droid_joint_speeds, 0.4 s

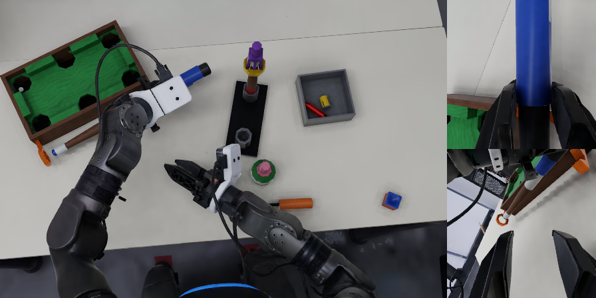R joints -20 -20 40 -6 78 11 -4, 290 62 71, 62 77 -15, 36 -45 -82, 30. L joints -64 32 -45 29 -5 33 -34, 439 72 61, 59 -36 -72, -80 -40 -45, 27. Camera 75 -3 946, 26 -3 -96, -10 -100 0

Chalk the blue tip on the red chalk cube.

[0.00, 0.00, 0.00, 0.00, 0.00, 0.00, 0.00, 0.64, 0.06, 0.09, 0.01, -0.06, 0.00, -0.09, -0.03, 1.00]
